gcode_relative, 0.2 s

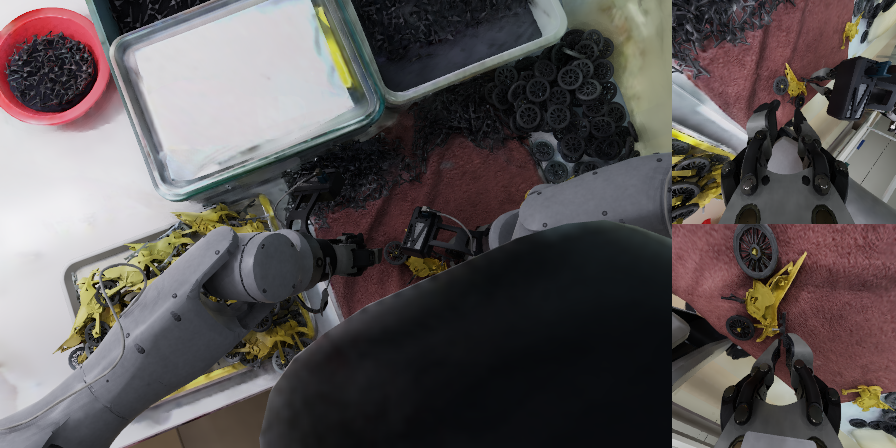R 198 -179 23, 5 25 -97, 73 -67 -14, 7. L 254 -48 96, -10 -61 -79, -33 -72 60, 17. Camera 194 29 944, 14 -6 -99, -37 -93 0

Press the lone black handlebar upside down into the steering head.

T1 G91 G1 X0.0 Y0.0 Z0.0 A0.0 B0.0 C0.0 S0.0
T2 G91 G1 X0.0 Y0.0 Z0.0 A0.0 B0.0 C0.0 S18.1
